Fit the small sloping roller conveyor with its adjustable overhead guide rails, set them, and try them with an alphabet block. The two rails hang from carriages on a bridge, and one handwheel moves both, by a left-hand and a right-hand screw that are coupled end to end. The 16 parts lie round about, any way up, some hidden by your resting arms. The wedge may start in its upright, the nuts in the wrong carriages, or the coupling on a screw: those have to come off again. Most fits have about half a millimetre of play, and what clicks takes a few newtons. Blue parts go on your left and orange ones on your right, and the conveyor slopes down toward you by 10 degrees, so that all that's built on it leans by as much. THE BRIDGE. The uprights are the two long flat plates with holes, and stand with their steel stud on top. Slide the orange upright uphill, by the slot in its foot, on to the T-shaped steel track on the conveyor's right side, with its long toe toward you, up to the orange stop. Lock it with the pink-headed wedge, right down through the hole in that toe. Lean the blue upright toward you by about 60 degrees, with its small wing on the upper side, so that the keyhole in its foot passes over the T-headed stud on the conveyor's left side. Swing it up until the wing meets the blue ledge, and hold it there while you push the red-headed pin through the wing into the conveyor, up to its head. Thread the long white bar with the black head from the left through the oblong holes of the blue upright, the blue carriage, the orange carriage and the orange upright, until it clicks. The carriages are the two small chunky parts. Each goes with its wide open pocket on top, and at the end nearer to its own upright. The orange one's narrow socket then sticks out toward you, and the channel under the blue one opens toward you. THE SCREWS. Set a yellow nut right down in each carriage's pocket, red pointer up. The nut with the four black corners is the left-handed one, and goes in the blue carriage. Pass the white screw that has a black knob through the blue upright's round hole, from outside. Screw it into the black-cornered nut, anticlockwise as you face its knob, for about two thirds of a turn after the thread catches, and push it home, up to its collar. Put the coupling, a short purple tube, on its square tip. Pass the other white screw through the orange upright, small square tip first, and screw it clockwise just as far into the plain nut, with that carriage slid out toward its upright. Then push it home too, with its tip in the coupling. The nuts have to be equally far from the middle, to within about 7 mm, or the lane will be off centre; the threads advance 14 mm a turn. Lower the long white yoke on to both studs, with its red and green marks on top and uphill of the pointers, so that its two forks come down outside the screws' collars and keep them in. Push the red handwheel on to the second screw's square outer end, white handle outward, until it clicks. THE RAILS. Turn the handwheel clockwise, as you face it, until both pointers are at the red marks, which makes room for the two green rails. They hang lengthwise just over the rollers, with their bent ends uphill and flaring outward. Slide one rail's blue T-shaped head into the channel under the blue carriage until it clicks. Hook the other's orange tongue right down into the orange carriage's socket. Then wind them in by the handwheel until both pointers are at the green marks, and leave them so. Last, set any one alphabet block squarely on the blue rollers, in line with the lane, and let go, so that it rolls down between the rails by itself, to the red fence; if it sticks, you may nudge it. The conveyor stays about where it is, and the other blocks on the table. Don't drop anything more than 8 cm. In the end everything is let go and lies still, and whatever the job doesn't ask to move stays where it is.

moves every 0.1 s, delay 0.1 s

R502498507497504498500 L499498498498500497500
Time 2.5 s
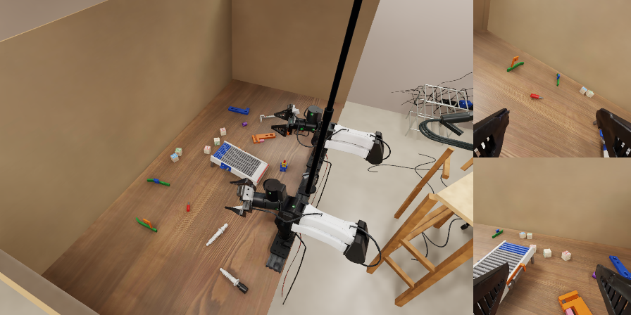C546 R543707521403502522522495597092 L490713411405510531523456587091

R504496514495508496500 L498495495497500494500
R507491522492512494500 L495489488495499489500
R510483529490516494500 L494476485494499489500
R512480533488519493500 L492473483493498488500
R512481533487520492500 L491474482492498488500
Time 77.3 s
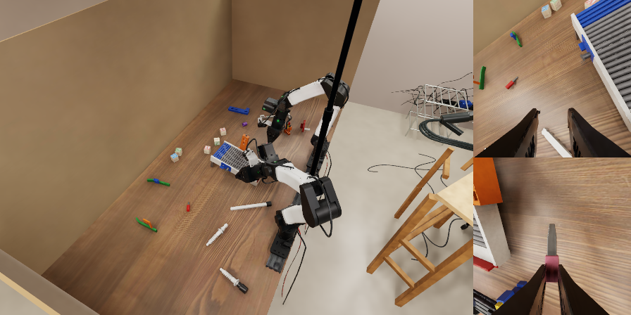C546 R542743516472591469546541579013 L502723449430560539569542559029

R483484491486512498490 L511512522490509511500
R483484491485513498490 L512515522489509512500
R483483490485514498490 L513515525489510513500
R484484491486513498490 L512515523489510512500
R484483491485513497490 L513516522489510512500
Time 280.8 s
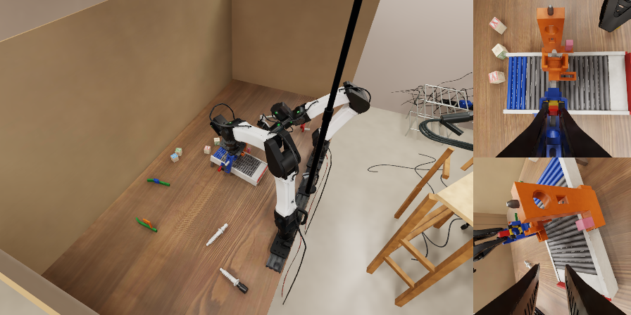C546 R524725496424556468544581538027 L496718480512586550584518449022

R516507523499490503500 L501470494505504500500
R516508520498492503500 L493459489506506502507
R514508514498494502500 L484449489508507505507
R511506508498495501500 L484452492509508506500
R507503503498496501500 L484472490508507505509
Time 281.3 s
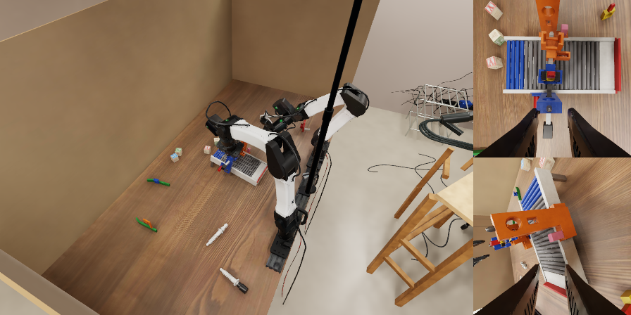C546 R529730507424556466544582537027 L492710470512588545584515448031

R504500498499496501500 L485490486507507503509
R503500496499497501500 L485502480505506501500
R502500497 L492503486504506500500
R502499497 L496510490505506499500
R501498498 L496514494506505499500
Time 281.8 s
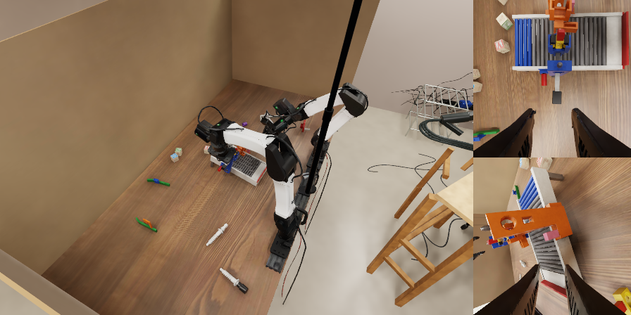C546 R529730507425555465543582537027 L485713460510589544583517447037

R501498498 L495516494506503498500
L496512497506503499500
L499506503507503499500
L502505508507504499500
L503505511507504498500
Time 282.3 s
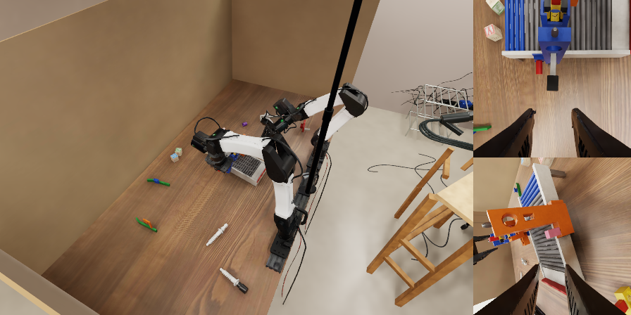C546 R530730506425555463542583537027 L482720456509589544584517448037

L504505512506504498500
L505505512506504498500
L505506513506504498500
L505507513506504497500
L505507513506503497500
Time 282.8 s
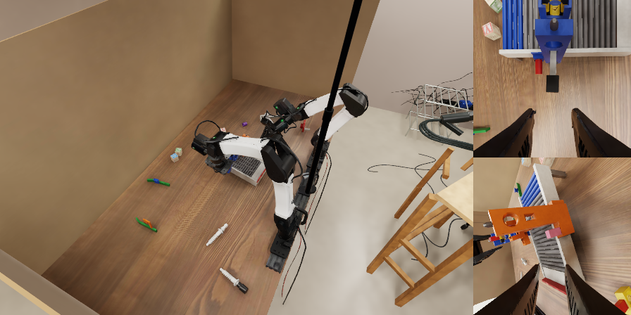C546 R530730506425555463542583537027 L482722457508589544584518448037

L505506512505503497500
L506504512505503497500
L506502512505503497500
L506501512505503497500
L506500512505503497500
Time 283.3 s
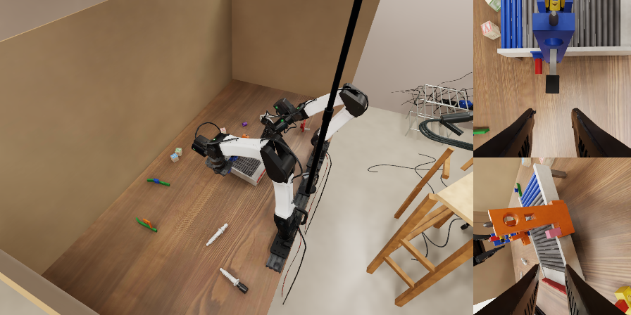C546 R530730506425555463542583537027 L482724457508589545583519448037

L505500512505504497500
L506500510504503496500
L504501508503503497500
L502500505502502498500
L500499503
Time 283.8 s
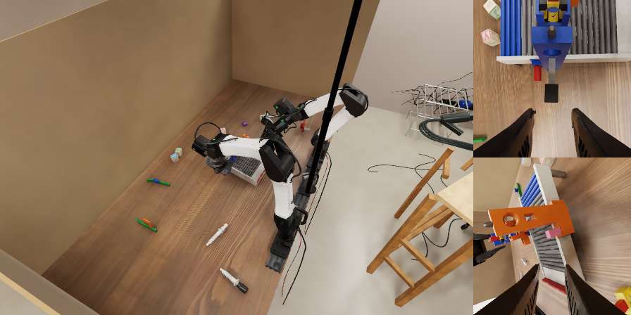C546 R530730506425555463542583537027 L484724459512587548583517447037

L499498502
L498498501
L498498501
L498498501
L498497501
L498498500
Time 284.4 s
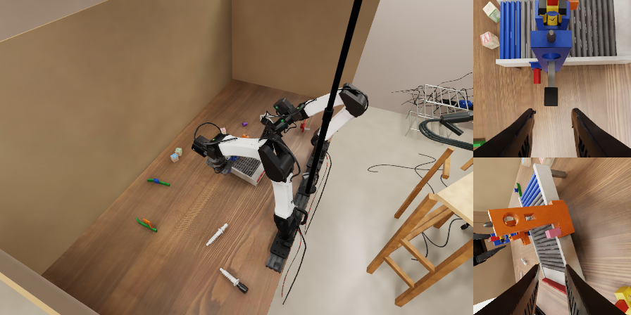C546 R530730506425555463542583537027 L483724460512587548583518447037

hold
hold
hold
L500505502498499502500
L500509504496499503500
L500513504494499504500
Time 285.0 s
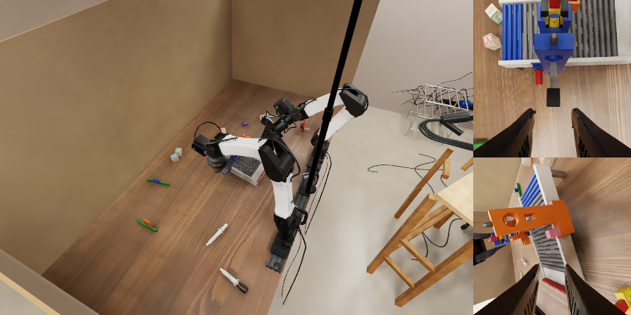C546 R530730506425555463542583537027 L483724462511587548581520445037

L500515501494498502500
L499517499495498501500
L500517498496498500500
L502517498497498499500
L504515497498498498500
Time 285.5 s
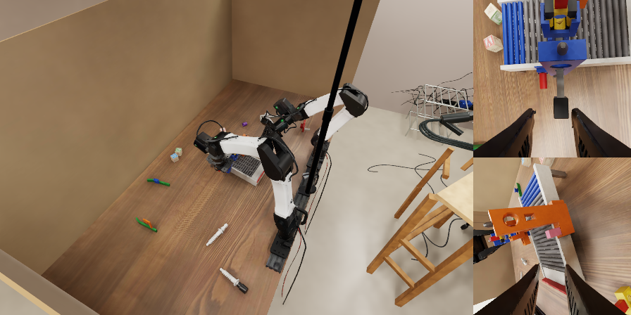C546 R530730506425555463542583537027 L482726464508588547580522444037

L506512497498498497500
L506510497498498497490
L506510497498498497490
L505510496498498497495
L505510496498498497500
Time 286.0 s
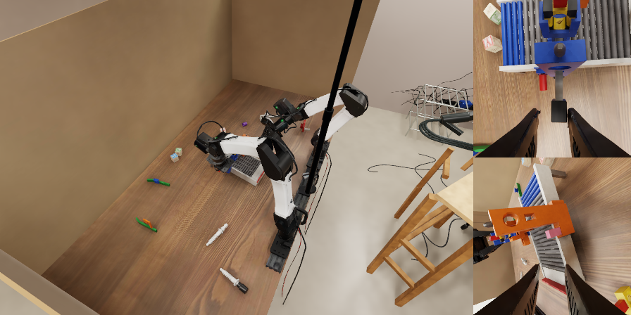C546 R530730506425555463542583537027 L483727464509588547580522445029

L505510496498499497500
L505510496498499497500
L504508497499499498493
L502505498499499499493
L501502499
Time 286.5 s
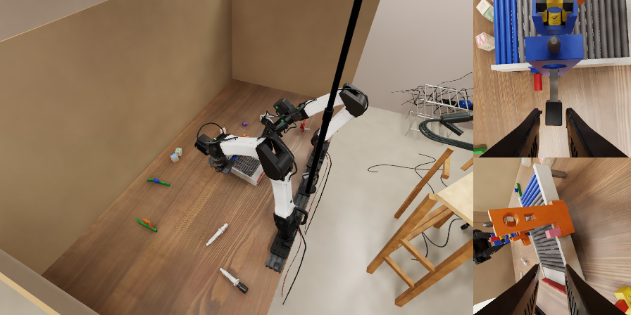C546 R530730506425555463542583537027 L484729463510588546581519445022

hold
hold
hold
L500499500500500501478
L500499500500500501478
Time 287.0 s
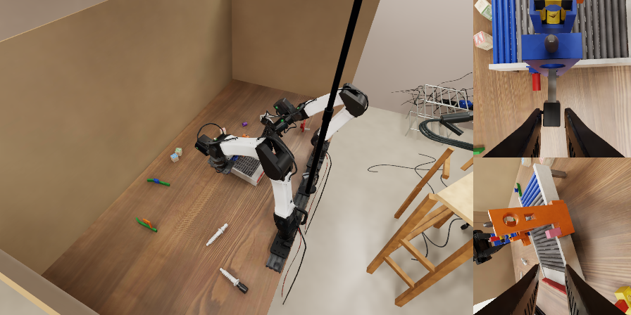C546 R530730506425555463542583537027 L484729463510588546581519445016

L500499499500500500485
L500499499500500500485
L500499499500500500485
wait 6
L501499502503499497490
L503499504506498494490
L502502503506498493490
L502503502506497493490
L502503502505498494490
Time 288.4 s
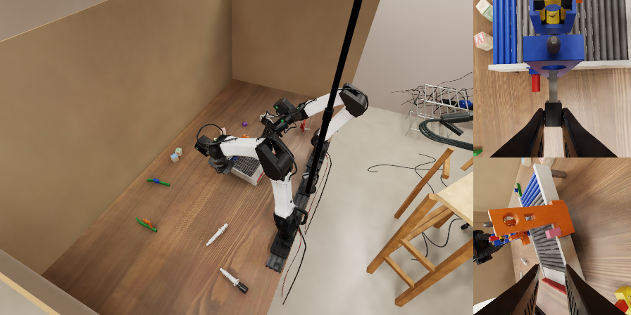C546 R530730506425555463542583537027 L484730463512587548583518447016

L502502503504499496490
L501501503503499497490
L501501502502500497490
L501501502502500497490
L501501502502500497490
L501501502502500497490
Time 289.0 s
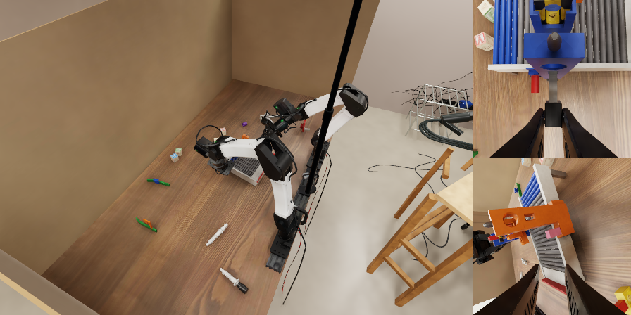C546 R530730506425555464542583537027 L485730464513586550584517448016

L501501502
hold
hold
hold
hold
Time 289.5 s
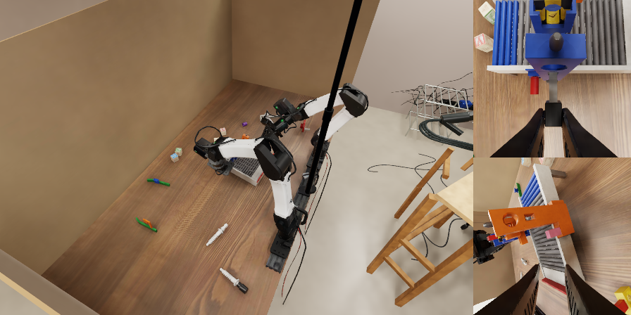C546 R530730506425555464542583537027 L485730464515585551584516449016

L501499503
L502499506500501501490
L503498508
L503498508500502501490
L503497510
L504496513500503502490
L504496513500503502490
L503495514501503502490
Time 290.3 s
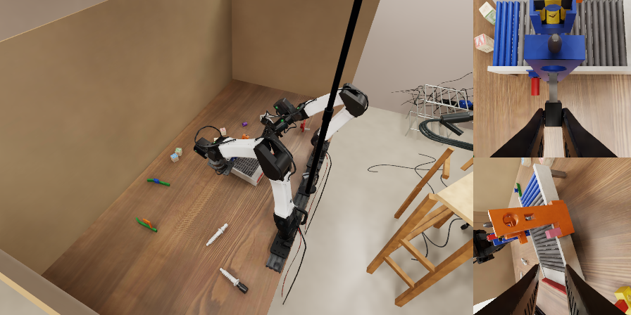C546 R530730506425555464542583537027 L485730465515585550584516448016

L502494513501502502490
L502493514501502502490
L502493515501502502490
L502493516
L502494515501500503490
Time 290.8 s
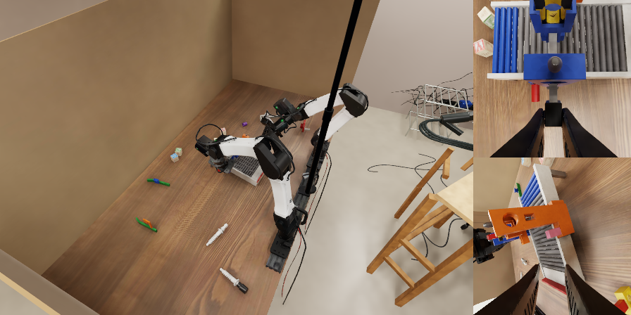C546 R530730506425555464542583537027 L486730467516585550583516447016

L502494515501501503490
L502494514500501504490
L501493513500501504490
L502492513501502504490
L502491512502502503490
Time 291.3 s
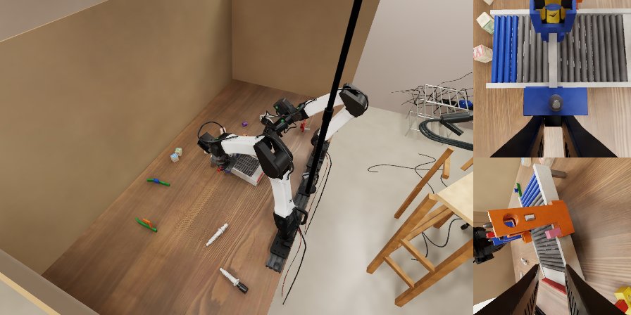C546 R530730506425555464542583537027 L488730470516585550584515447016

L503490512503503503490
L505489514504504502490
L508488516505505501490
L510487518506506501490
L511486520507506500490
L514485522508507500490
L516484523509508499490
L517484525509508499490
L517484524509508499490
L517484524509508499490
L517484524509508499490
L517484524509508499490
L517484524509508499490
L517484524509508499490
L517484524509508499490
L517484524509508499490
R497497500506500502500 L517484524509508499490
R493494499512501504500 L517484524509508499490
R489493499519502506493 L517484524509508499490
R488496497523502506493 L517484524509508499490
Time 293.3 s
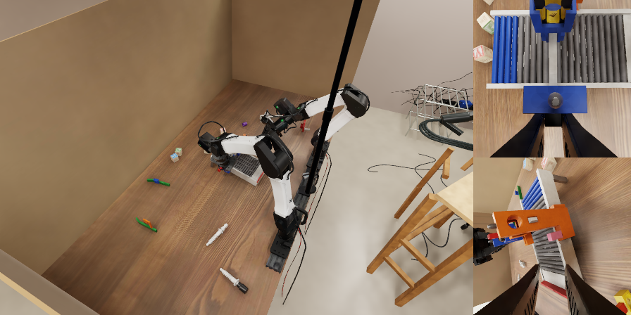C546 R528727506422554469538581545024 L488730470516585550584515448016

R489501496525502505491 L517484524509508499490
R490504495527502505494 L517484524509508499490
R491508495527501504492 L517484524509508499490
R491509496528502503494 L517484524509508499490
R491510496528502502495 L517484524509508499490
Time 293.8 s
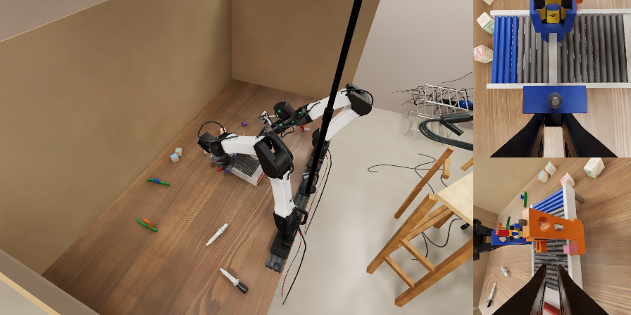C546 R521724501416552485528565571009 L488730470516585550584515448016

R491510496528502502500 L517484524509508499490
R491508497529502503500 L517484524509508499490
R492506497529502504500 L517484524509508499490
R493505496529502504500 L517484524509508499490
R494504495529502504500 L517484524509508499490
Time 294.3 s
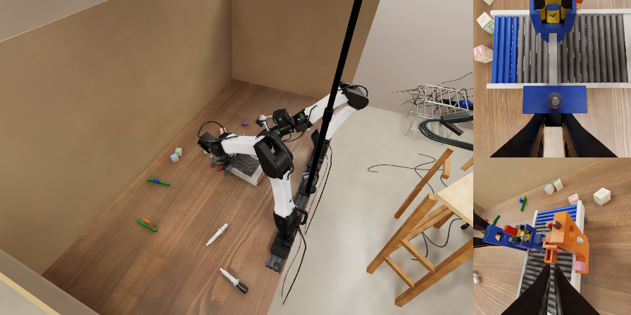C546 R515723496411546500521541589006 L488730470516585550584515448016

R494504492529501504500 L517484524509508499490
R493503491529501504500 L517484524509508499490
R491503492524501504500 L517484524509508499490
R489502494519501504500 L517484524509508499490
R490501496514501502500 L517484524509508498490
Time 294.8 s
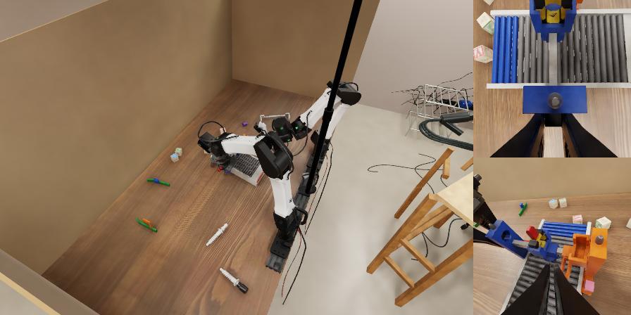C546 R511722492408537510517516597006 L488730470516585550584515448016

R491504498510501500500 L517484524509508498490
R491503500506500500500 L517484524509508499490
R490501499503500501500 L517484524509508499490
R490502500 L517484524509508499490
R490502499502500500500 L517484524509508498490
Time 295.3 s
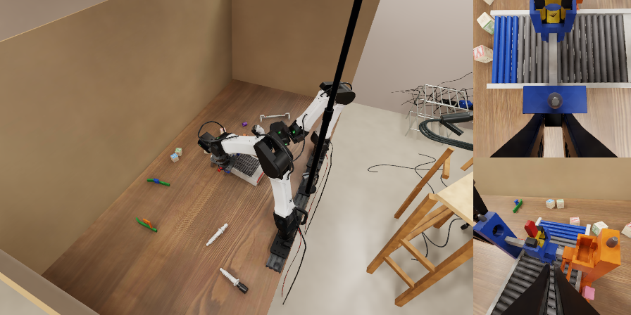C546 R509725492408538513518510598006 L488730470516585550584515448016

R490503500 L517484524509508498490
R490502501 L517484524509508499490
R492500501 L517484524509508499490
R494498499 L517484524509508498490
R495497498 L517484524509508498490
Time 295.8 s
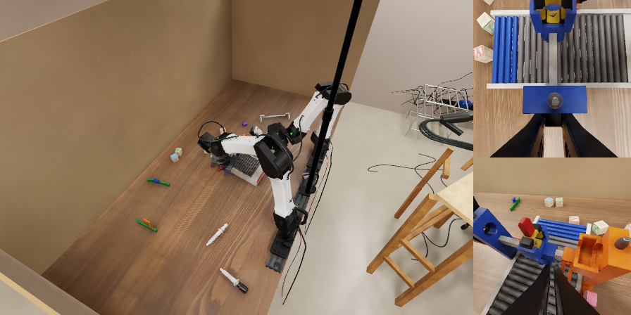C546 R508727492409539514518509598006 L488730470515585550584515448016

R495497498 L517484524509508499490
R495497498 L517484524509508499490
R495497498 L517484524509508498490
R496497499 L517484524509508498490
R497498499 L517484524509508498490
R498499499 L517484524509508499490
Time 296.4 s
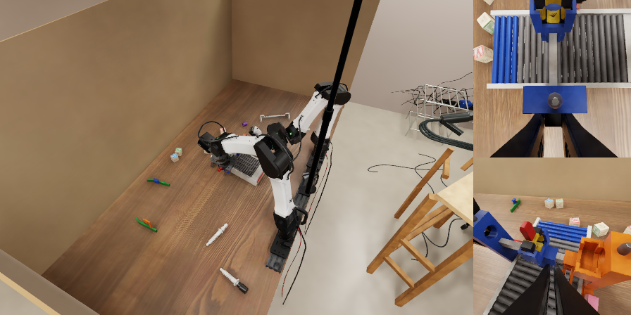C546 R506726492408538514518509598006 L488730470515585550584515448016

L517484524509508499490
L517484524509508498490
L517484524509508498490
R498500498499499500500 L517484524509508498490
R495501496 L517484524509508498490
R494501494498499500500 L517484524509508498490
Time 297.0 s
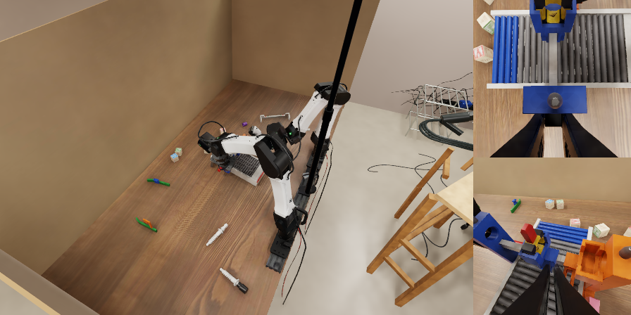C546 R506726492408538513518509598006 L488730470515585550584515448016

R495501495 L517484524509508498490
R497500493 L517484524509508498490
R498500491 L517484524509508498490
R498501489499501500500 L517484524509508498490
R499501490 L517484524509508498490
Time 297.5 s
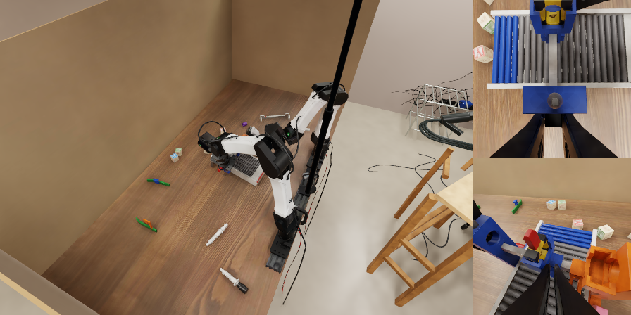C546 R503727490408538512517509598006 L488730470515585550584516448016

R500502490 L517484524509508498490
R500502492 L517484524509508498490
R499502491 L517484524509508498490
R498501491500502499500 L517484524509508498490
R498501491 L517484524509508498490
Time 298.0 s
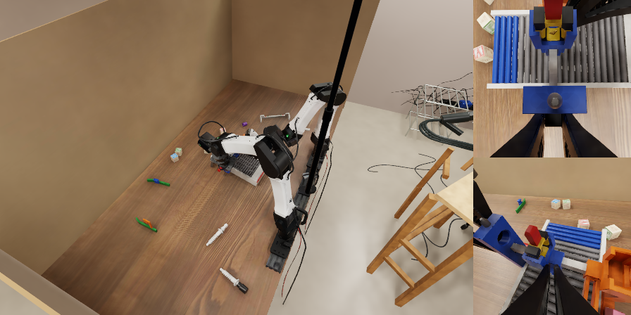C546 R502727486408538512516509598006 L488730470515585550584516447016

R498502492 L517484524509508498490
R500503494 L517484524509508498490
R501503494 L517484524509508498490
R501503493 L517484524509508498490
R500503491 L517484524509508498490
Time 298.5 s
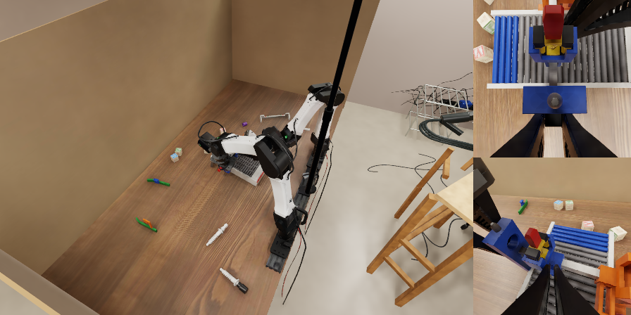C546 R500726484408538512516509598006 L488730470515585550584516447016

R500503492 L517484524509508498490
R500502497500501499500 L517484524509508498490
R500501501 L517484524509508498490
L517484524509508498490
L517484524509508498490
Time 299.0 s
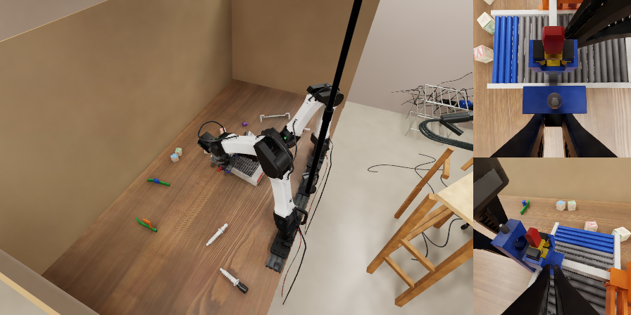C546 R499726483408538512516510598006 L488730470515585550584516447016

R502502499 L517484524509508498490
R502502499 L517484524509508498490
L517484524509508498490
L517484524509508498490
L517484524509508498490
L517484524509508498490
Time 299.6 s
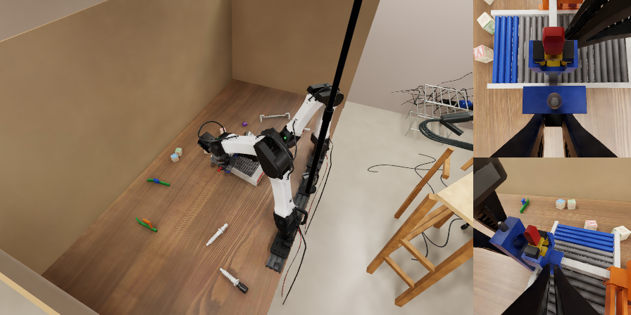C546 R500727483409539512517509598006 L488730470515585550584516447016

L517484524509508498490
L517484524509508498490
L517484524509508498490
L517484524509508498490
L517484524509508498490
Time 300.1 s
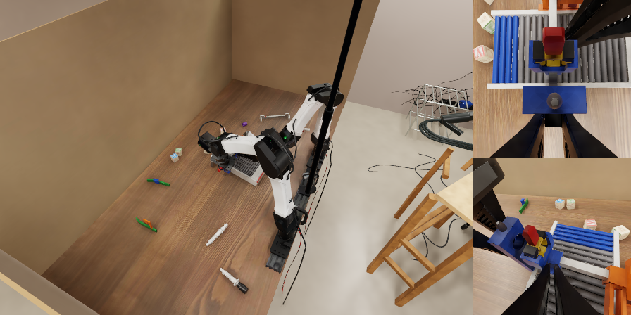C546 R500727483409539513517509598006 L488730470515585550584516447016

L517484524509508498490
L517484524509508498490
R512498500 L509490513505504499516
R524496501500501499500 L501496501501501500516
R527496501 L498499497499500501513
R525495511499502498500 L491485491500499504500
R523495520499503495500 L491471489501501506500
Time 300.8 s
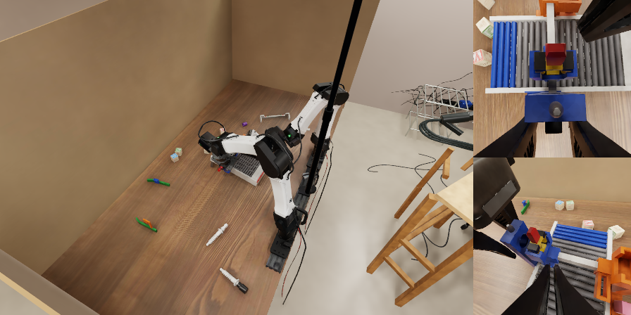C546 R506723483409540513518509598006 L490730470519585549584512447031

R521493522498504495500 L487460489503502509500
R518483526496504495500 L491441499507498513500
R517478528495503494500 L499428505510494515500
R514473526493502496500 L505424506511491514500
R510470521493501498500 L510429505510490512500
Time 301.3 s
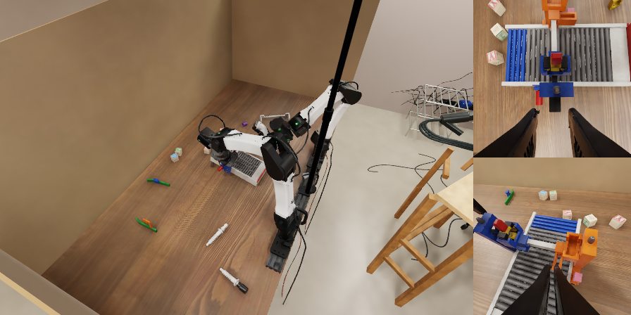C546 R515717495415549519526508596006 L489714469512582555584521451031

R512479519494501496500 L512439503509489509500
R507488511495500498500 L506458500505491507500
R509487513496500497500 L515468498503490503506
R514488519496500494500 L525475497502490499506
R517484525497500494500 L536476496502490496500
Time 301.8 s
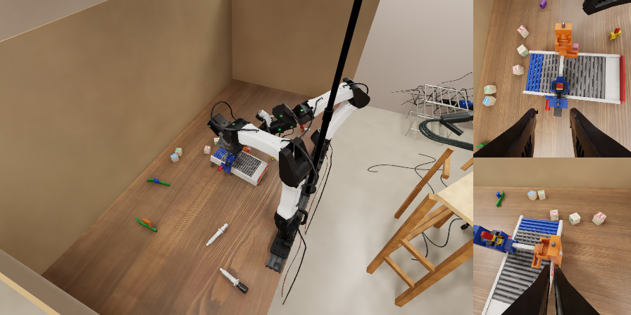C546 R522711505422559522533508594006 L499700472506577563588525460036

R517481525497500495500 L539490494499490493500
R518485525497499493500 L539503494495491490500
R518488525497499493500 L537512494493492489500
R518490525497499493500 L532519495491492490500
R518492526497499492500 L529522495490493491500
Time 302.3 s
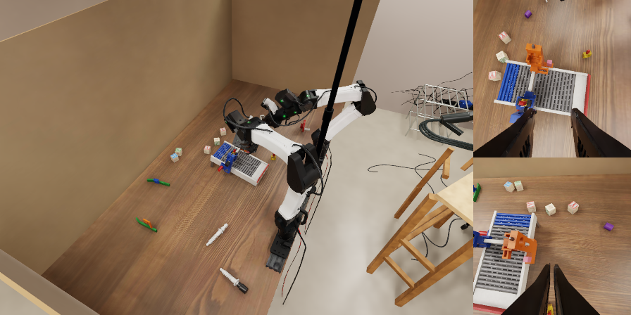C546 R531707518431567527542507591006 L514703472517579559593508463036

R518493526497498492500 L527525495489493492500
R517497526497498492500 L524527496488493493505
R516502525497498491500 L523531498487493494505
R516505525496498491500 L521534500486493495500
R509505517497497493500 L513528500489494498500
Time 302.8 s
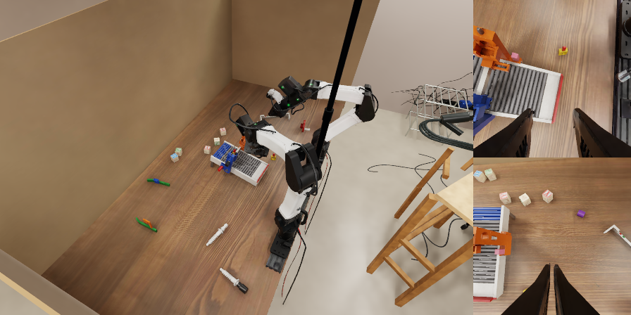C546 R542705533443577530550504586006 L528714472528583548593488466040

R510506518497498494500 L511528503490493501500
R515505522497500493500 L512529507491493504500
R519506530497502493500 L517534509489492504500
R511503520498499496500 L509527504490493504500
R508505514497499497500 L505523511494492508500
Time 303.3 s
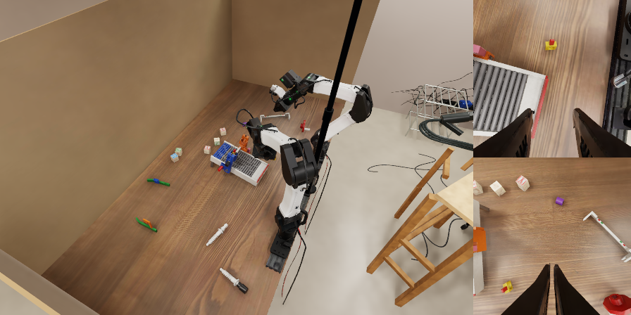C546 R549708544455584532557500582006 L537726475530587539594481472040

R507508513496499496500 L504522520498492511500
R509507517496502496500 L509526525498492513500
R505506511497500498500 L503521514496492510500
R501503504497498500500 L501515517500492510500
R498501499498497501500 L501508524505493510500
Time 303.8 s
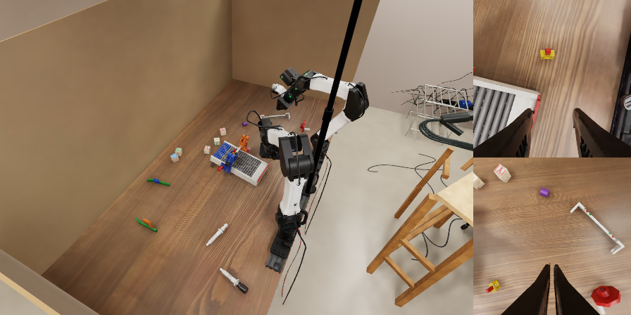C546 R553710550461587531560499580006 L543733486521588542596489476040

R497500498498497501500 L505508526506494510500
R497501498498497501500 L504509520504494509500
R497501498498497501500 L498507513502494508500
R498501499498498501500 L495508510501495507500
L493508510501496507500
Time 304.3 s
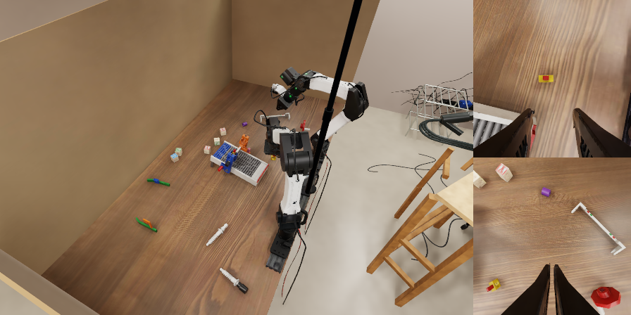C546 R553710549460587529559500581006 L547736494518586547597492477040

L494508510502496506500
L494506509502497506500
L495505508502497506500
L495506507501497506500
L495505507501497506500
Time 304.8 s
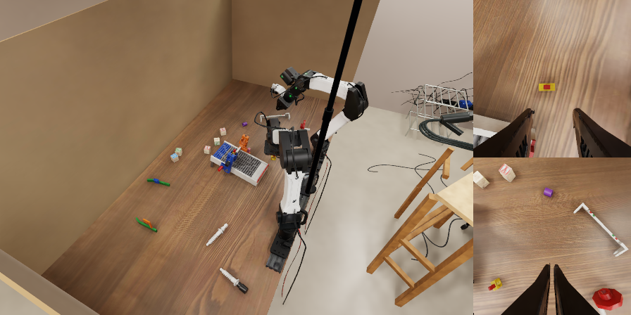C546 R552710549460587528558501581006 L548740497517586549597493478040

L494505507501497506500
L494502506502497506500
L493499505502497506500
L493498503501498506500
L493498502501498506500
